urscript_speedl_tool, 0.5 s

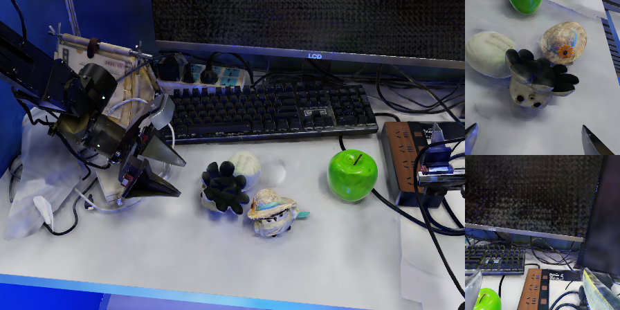R 297 350 447, 2 -9 100, 99 -11 -3, 88. L -90 505 528, 83 54 -11, 1 -22 -98, 87. Camera 565, 0 66 75, 100 0 0

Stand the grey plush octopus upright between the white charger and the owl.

speedl(in_tool([0.000, 0.000, 0.000, 0.00, 0.00, 0.00]), a=5) # right
rq_move(0) # right
speedl(in_tool([-0.012, -0.023, 0.028, -0.14, 0.29, 0.45]), a=5) # left
rq_move(0) # left
